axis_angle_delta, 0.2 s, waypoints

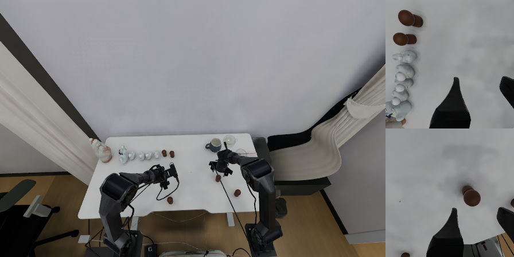R 343 -180 114, 0 1 -100, -48 -88 -1, 61. L 323 167 127, 34 2 -94, -88 -36 -33, 62. Camera -54 11 1057, 63 -3 -78, -5 -100 1

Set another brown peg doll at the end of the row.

right gripper: 6.1
left position: -3.6 -0.9 0.1; rotation: -0.98 -0.05 -0.21 6.9; gripper: 6.2
